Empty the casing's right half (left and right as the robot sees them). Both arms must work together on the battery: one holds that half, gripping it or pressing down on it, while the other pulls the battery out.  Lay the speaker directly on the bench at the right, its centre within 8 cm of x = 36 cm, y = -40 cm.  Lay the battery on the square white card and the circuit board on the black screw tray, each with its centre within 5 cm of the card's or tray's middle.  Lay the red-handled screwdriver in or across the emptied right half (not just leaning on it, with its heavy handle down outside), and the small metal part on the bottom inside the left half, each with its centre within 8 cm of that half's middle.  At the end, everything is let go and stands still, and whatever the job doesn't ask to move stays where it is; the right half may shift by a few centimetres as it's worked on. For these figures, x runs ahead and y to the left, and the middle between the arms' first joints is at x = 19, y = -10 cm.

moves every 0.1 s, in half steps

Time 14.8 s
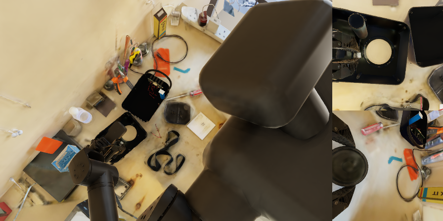C578 R562764352431572506522513597082e642649309 L456764269519596520573500431013e477655191

R496500504 L501504501
R494498503
R494498503
R494498503
R494498503
R494498503
R496498501
R496498501
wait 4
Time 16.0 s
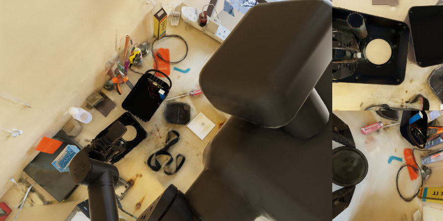C578 R561765353430572506522513597082e642649309 L457764269519596520573500431013e477656191

R499498501501500501514 L501500501500500500514
R499498501501500501514 L500498500500500500507
R501498499500500500512 L500498500500500500505
R504500499499500499507
R511482498501500501500 L500478500
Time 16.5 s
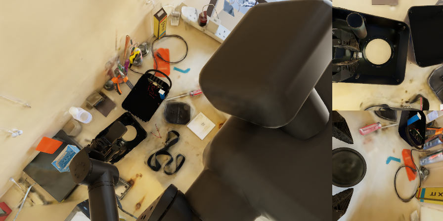C578 R560763353429570507521512597095e643649309 L457764269519596520573500431019e477655190

R518464500503500503500 L500458500
R523448496504502504500 L497434500
R523438493505502506500 L499420499
R493446471505502509492 L508428517503496500500
R463458455507502510492 L518444532506494497500
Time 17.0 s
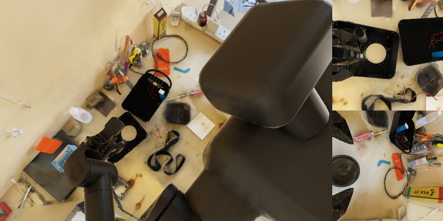C578 R560750350425565511521508597093e648642304 L458748271519596521574500433019e476652186

R426470435508502512482 L543468563515486490493
R406480425508502512485 L557482591524476484493
R393484422506502513480e466530447 L571496603525474483491
R389484427505504514486e462534454 L569502604524476484494
R391484429505504514481 L569510604524474482494
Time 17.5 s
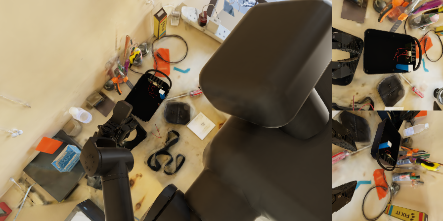C578 R539745334419557516522504597069e643646294 L471745292523588541584502446010e484660191

R389484427508502515486 L565516600524472482500
R392490436508502515481 L555540582518480487493
R396496443506502513486e450542501 L547558571510488491500
R413506468504502507490e458540525 L531564544503494495500
R427514482 L520554531
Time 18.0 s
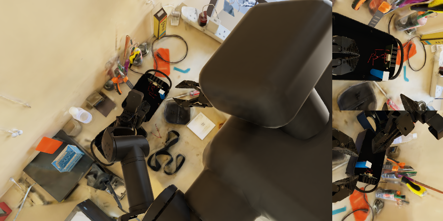C578 R511743320414546521523500597046e631656291 L483756313524579556592500460000e496669204

R450518501 L506544516
R464516505e477524534 L505532512
R478516506e488516543 L502522509
R487514504 L503518506
R494510503 L500508503
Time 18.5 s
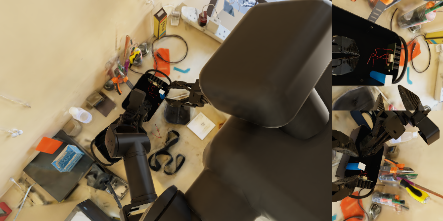C578 R504746320413546521523500597045e626661297 L484763316524579556592500460000e497670209

R501508501
R504506499
R504506499
R504506499
R504506499
R504506499
R504506499
R503504500
hold
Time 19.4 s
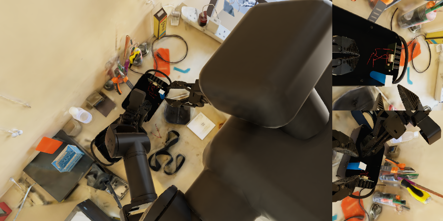C578 R504747320414546521523500597045e625661298 L484763316524579556592500460000e497670209

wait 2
R496504501 L500502500
R491506502
R487504504 L500504500
R491502502e497506530
R491504502e497506535
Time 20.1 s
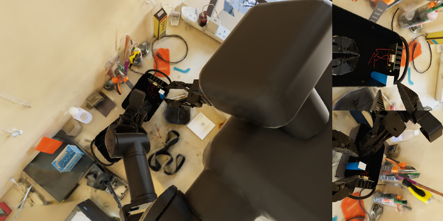C578 R502748321414547521524500597045e624662299 L484764315524579556592500460000e496670209

R489506502 L501502501
R487504504
R491500502
R489500502e493504519 L501502501
R487502504e490506525 L501504501
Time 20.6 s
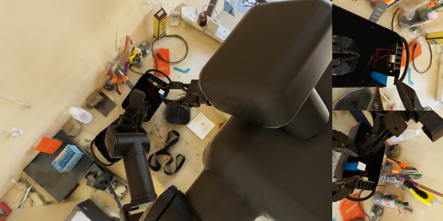C578 R500750321414547521524500597045e622664303 L484764316524579556592500460000e496670209

R486504505 L501506501
R493502504 L503504500
R496498501501500501460 L503504500
R497496500501500501460 L503506500e489498502
R497498500500500500465e499500520 L503508500e489498502
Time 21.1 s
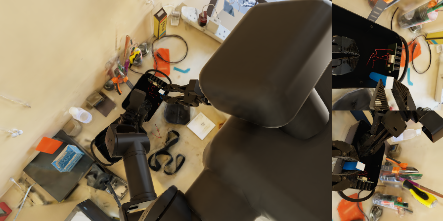C578 R499750322414547521524500597019e621664305 L484765317524579557592500461000e496670210

R497498500500500500482e499500523 L499510493
R500500500500500500482 L500500500500500500500
R500500500500500500482
hold
hold
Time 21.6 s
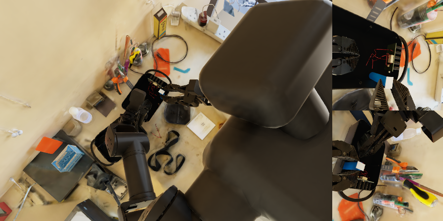C578 R499750322414547522524500597019e621664307 L484765317524578557592500460000e495670210

L500506500
L500510500
L500510497
L500510494
L502508493
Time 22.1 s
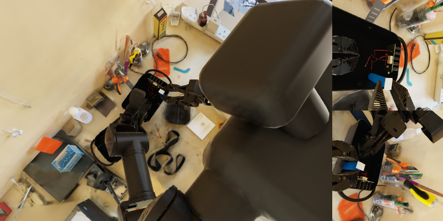C578 R499750322414547521524500597019e621664307 L484765318524578558592501460000e495670211

L502508493
L502510493
L502508493
L502508493
L502508493
R500484500 L502508493
R499468501 L502508493
R499448501492506500490 L502508493
R500444503483512496490 L502510493
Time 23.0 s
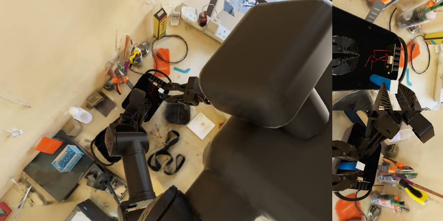C578 R499745321415548521525502597019e624663308 L484765318524578558592501460000e495670211

R506442500476518494490 L502510493
R511442498469522493490 L502508493
R534466483465526491490 L502508493
R553490472462528491490 L502508493
R572522457460530488490 L502508493
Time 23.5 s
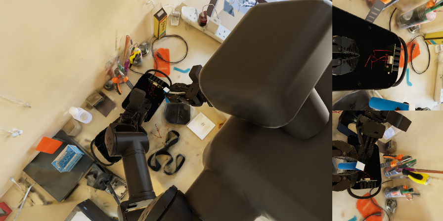C578 R506737317424562521547528584019e633657300 L484765318524578558592501460000e495670211

R580534458458530486490 L502508493
R582540454457526482490 L502508493
R579536459459524481490 L502508493
R570530464459518478490e519484497 L502508493
R570532467459512472490e512494516 L502508493
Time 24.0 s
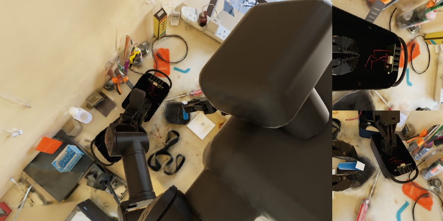C578 R526746305441581506568546557019e638651293 L484765318524578558592501460000e495670211

R562530474462508472490 L502508493
R557528476462508475490 L502508493
R548534479460510474490 L502508493
R542544481460510474490 L502508493
R522544486466510477490e463534533 L502508493
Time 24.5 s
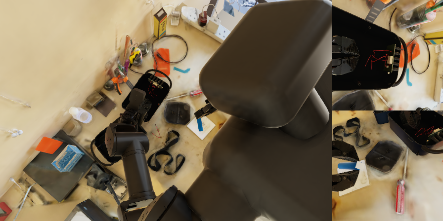C578 R540755295462589477583545534019e634655296 L484765318524578558592501460000e495670211

R512546489471508480490e461534540 L502508493
R503538492480504486490 L502508493
R502530493484504488490 L502508493
R497520494488504492490 L502508493
R496514498492504497490e489508526 L502508493
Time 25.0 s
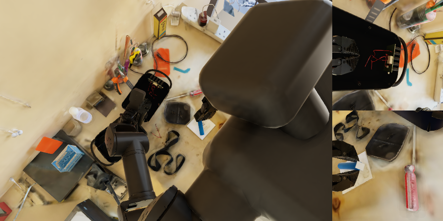C578 R541763293470588463589540524019e627661302 L484765318524578558592501460000e495670211

R497506500e497502524 L502508493
R503504500 L502508493
L502508493
L502508493
L502508493
L502508493
L502508493
L502508493
R499498501500500500514 L502508493
R499498501500500500511 L502508493
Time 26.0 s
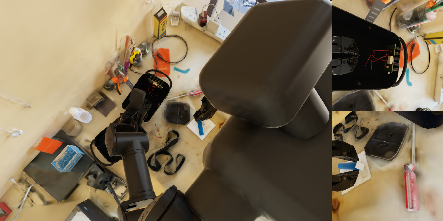C578 R541764293470588462589540523019e627661305 L484765318524578558592501460000e495670211

R500498500500500500509 L502508493
L502508493
R507480510507496499500e519488515 L502508493
R513464518514492501500e535478515 L502508493
R513450523522486504500 L502508493
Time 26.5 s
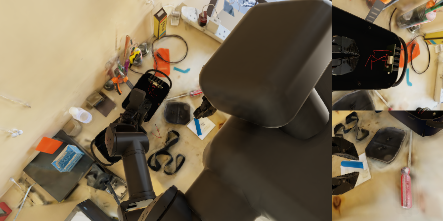C578 R541760295471589466588539527029e630659307 L484765318524578558592501460000e495670211

R513444529527484506500 L502508493
R473446545534480508500 L502508493
R443458562542478508500 L502508493
R403464565543476512500 L502508493
R389472567542476511500 L502508493
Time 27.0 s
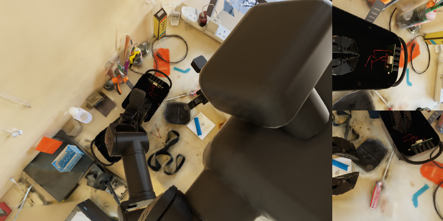C578 R531749310469595494578528556029e628660311 L484765318524578558592501460000e495670211

R381474568542478511500 L502508493
R383476570542478511500 L502508493
R386480567539476511500 L502508493
R386484570541476509500 L502508493
R399488561536480511494 L502508493
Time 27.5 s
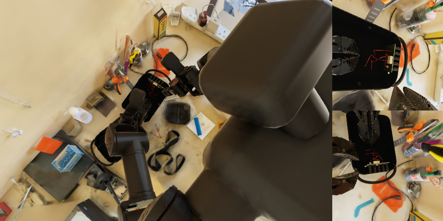C578 R504746328460589522562509578028e610668319 L484765318524578558592501460000e495670211

R414490548529484509494 L502508493
R441494534521488505493 L502508493
R458494522514492504500 L502508493
R480498510507496502500 L502508493
R491498502 L502508493
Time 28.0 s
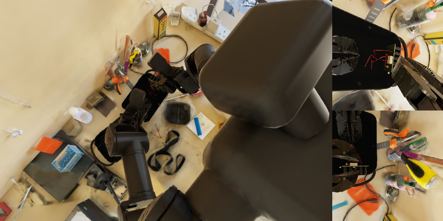C578 R493745334455584531556500583021e602669323 L484765318524578558592501460000e495670211

L502508493
L502508493
L502508493
L502508493
L502508493
L502508493
R494514503 L502508493
R490530507 L502508493
R488538508 L502508493
R484536509 L502508493
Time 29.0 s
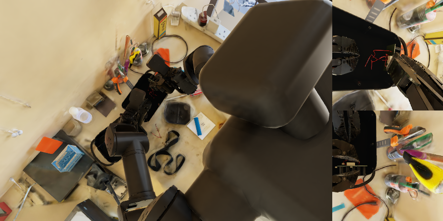C578 R491751336455584531556500583021e599669323 L484765318524578558592501460000e495670211

R485528508 L502508493
R487520506 L502508493
R490514504e488498513 L502508493
R493510504e491498516 L502508493
R500506506500498500479 L502508493
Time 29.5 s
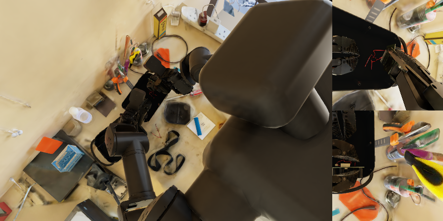C578 R488755337455584530555500583018e596669325 L484765318524578558592501460000e495670211

R501502504500500500479 L502508493
R501500501500500500487 L502508493
L502508493
L502508493
L502508493
L502508493
L502508493
L502508493
L502508493
R500482500 L502508493
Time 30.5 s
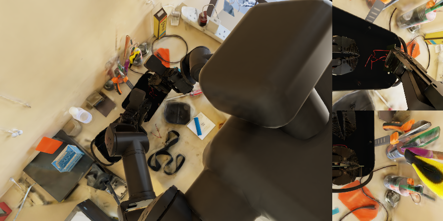C578 R489754337455584530555500583002e597669326 L484765318524578558592501460000e495670211

R500466500497500500499 L502508493
R500448500488498505499 L500510492
R500436503481494512499 L499510490
R528454483474492516499 L500510492
R551472455468492518499 L500510492
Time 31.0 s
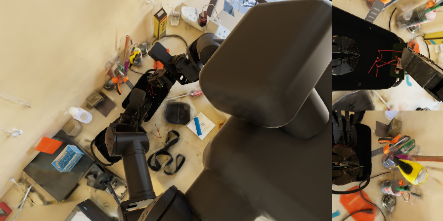C578 R489742334447583516551516585002e603667331 L484765318524578558592501460000e495670211

R577496418462490518499 L500510492
R588508403461488519499 L500508492
R589516404464488514499 L500508492
R584518417467490511499e572468476 L500510492
R563538438467492514499e542482475 L500510492
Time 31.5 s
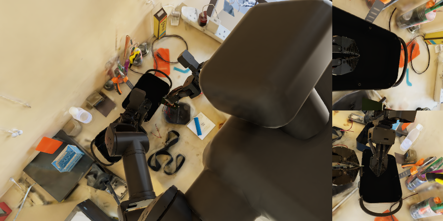C578 R505741311432571482535553577002e626658330 L484765318524578558592501460000e495670211

R552564456467492514499 L500508492
R539580478472492511499 L500508492
R525578491477494510499 L500510492
R508560500483496508499 L500510492
R503544503490498504499 L500508492
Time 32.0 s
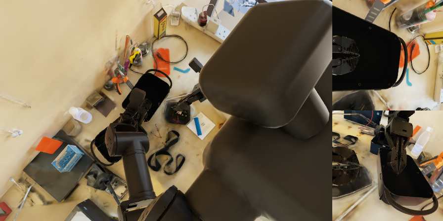C578 R513757304427555460522575563002e623661328 L484765318524578558592501460000e495670211

R498528504494500503499 L500508492
R500520500494498503499 L500510492
R500512500 L500510492
R497506503 L500508492
L500508492
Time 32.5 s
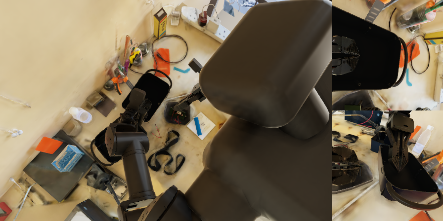C578 R513760305426552458520577560002e619662327 L484765318524578558592501460000e495670211

L500510492
L500510492
L500508492
L500508492
L500510492
R500500500500500500514 L500508492
R500498500500500500511 L500508492
R500498500500500500509 L500510492
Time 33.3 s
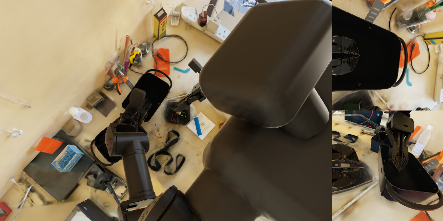C578 R513760304426552458520577560011e619662328 L484765318524578558592501460000e495670211

L500508492
R510494505507496496500 L500508492
R518490508514490495500 L500510492
R533484516525480491500 L500508492
R543482521532472488500 L500508492
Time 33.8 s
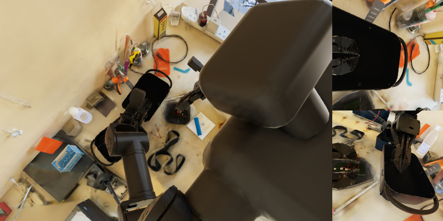C578 R517758307433562458517567572012e622659332 L484765318524578558592501460000e495670211

R545480529536468486505 L500510492
R546482534538466485505 L500508492
R545482538539466487511 L500508492
R544484541540466488509 L500510492
R546488539540466485514 L500508492
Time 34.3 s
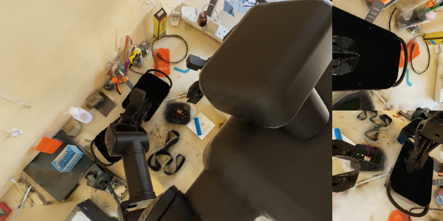C578 R530755315455583467500537593023e625651345 L484765318524578558592501460000e495670211

R546490539540466485510 L500508492
R540488539538466488513 L500510492
R543488539538466485509 L500508492
R535488536533472489511e492496512 L500508492
R524488527527476492508e493500507 L500510492
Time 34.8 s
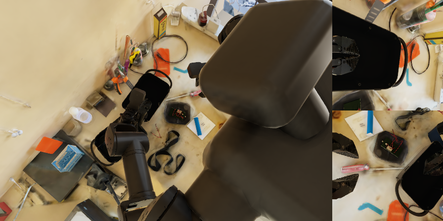C578 R540753325471595485477508597038e623647351 L484765318524578558592501460000e495670211

R523494514517484492507 L500510492
R511496509513488496500 L500508492
R507498510509494498500 L500508492
L500510492
L500510492
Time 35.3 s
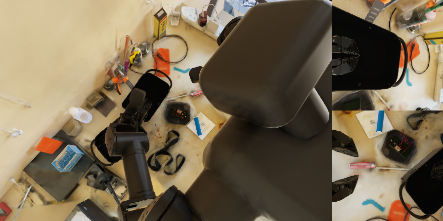C578 R544753327477597493469500595045e622647352 L484765318524578558592501460000e495670211

L500508492
L500508492
L500510492
L500508492
L500508492
R495518497500496500500 L500510492
R491536492497494500500 L500508492
R486546491497496500496 L500508492
R485548495500496500500 L500510492
R489540494500498500492 L500508492
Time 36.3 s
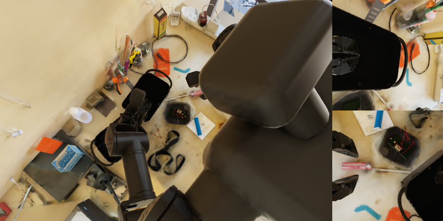C578 R541762326477597491465500594042e618651351 L484765318524578558592501460000e495670211

R493530495500500500494 L500508492
R493520498500500500494 L500510492
R496516498 L500508492
R496508498500500500464 L500508492
R500504500500500500465 L500510492
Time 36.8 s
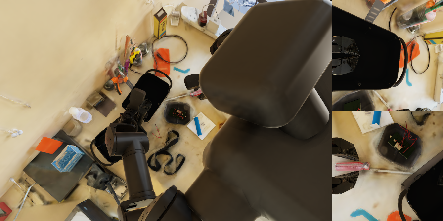C578 R540766325477597491465500594023e616653349 L484765318524578558592501460000e495670211

R500502500500500500475 L500508492
R500502500500500500482 L502508490
R500502500500500500482 L500510492
R500502500500500500482 L500510492
R518500505 L500508492
R535500509 L500508492
R557502516 L502510490
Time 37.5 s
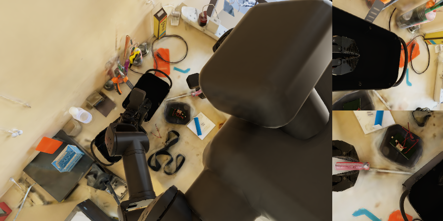C578 R542765325476597491465500594020e618651350 L484765318524578558592501460000e495670211

R571504520 L500510492
R565502519 L500508492
R553502514 L499508490
R525500507 L500504494
R510500502 L500504497
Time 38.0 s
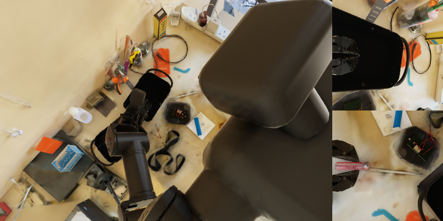C578 R554766329477597491465500594020e625645353 L484766318524578557592500460000e495670211

L500504497
L499504496
L499504496
L500504497
L500504497
L499504496
L499504496
L500504497
L499504496
L499504496
L500504497
L500504497
L499504496
L499504496
L500504497
L499504496
L499504496
L499504496
L500504497
L500504497
R500482500499498501490 L498482491
R500462500 L496462487
R499440501498496504490 L491430484
R497426503498494507490 L487410479
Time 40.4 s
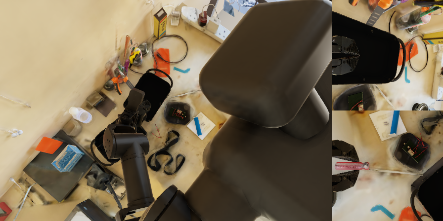C578 R553756328475596489463501593020e626641355 L484756314524579556592500460000e494668204

R476436503498494507490 L470410454503500500514
R450452501498492507490 L457418431503500500510
R408470496497492508490 L440442403499500501522
R378482496497492511490 L436454399500500500516
R364490492495492512490 L432464394500500503525
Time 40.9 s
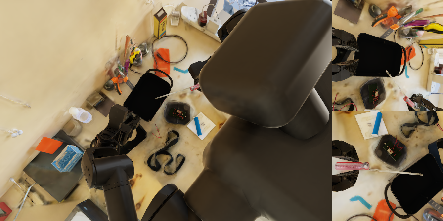C578 R535748327469594484457501590020e620643357 L471740295525578557592500460022e489659185

R367494495497492511490 L431468393500500503518
R364496495497492511490e416554484 L442472405500500500521
R366496494497492511490e413548484 L448478418499498501514
R374496491495492510490 L465486440497498500513
R381496493497492508490 L477492459497500500507
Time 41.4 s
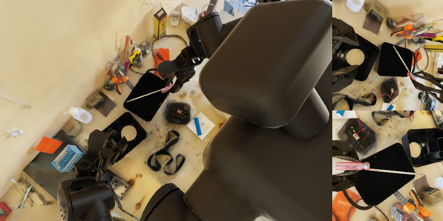C578 R505747325463590478450501587020e601654355 L459734275524578557592500460047e486647172

R405516496498494507490 L488496481
R427536496498494507490 L495498491
R465554497
R486558499
R497548497
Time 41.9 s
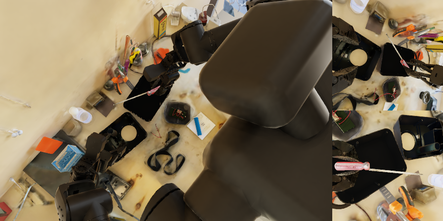C578 R492757325460589476448500585020e589658351 L458734273524579557592500460049e486646171

R500536497
R500524497
R503520497e497510484
R503512497e499508487
R503506495
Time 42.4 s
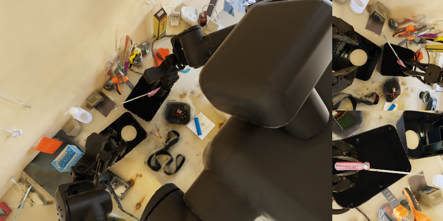C578 R492762325460589476448500585020e588660349 L458734273524579557592500460049e486646171

R503504497
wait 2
R501502499501500499516
R501500499501500499516
R500500500500500500513
R499498499500500500506
